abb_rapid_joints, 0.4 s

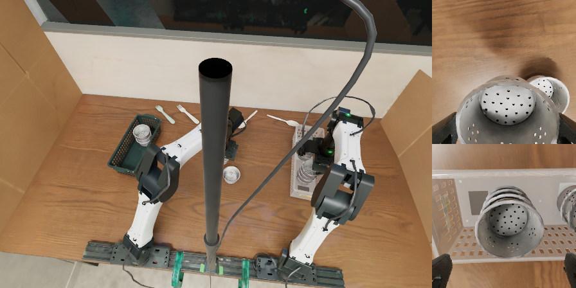R joints -15 114 103 -78 0 -100, 362 -360 159, 2 -1 -100, 99 -13 2, 92. L joints -35 122 109 -67 -3 -22, 380 4 127, 17 -4 -99, -21 -98 1, 74. Camera -112 -8 930, 56 4 -83, 9 -100 2
T_ROB_R: MoveAbsJ [-15.0,113.8,102.7,-78.4,-0.4,-99.5], vmax, fine, tool0;
T_ROB_R: g_MoveTo 92.3;
T_ROB_L: MoveAbsJ [-35.1,121.9,109.1,-67.4,-3.2,-22.0], vmax, fine, tool0;
T_ROB_L: g_MoveTo 74.3;

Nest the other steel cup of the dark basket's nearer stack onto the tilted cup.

T_ROB_R: g_MoveTo 92.4;
T_ROB_L: MoveAbsJ [-42.9,123.3,102.9,-60.1,-3.3,-25.8], vmax, fine, tool0;
T_ROB_L: g_MoveTo 69.9;
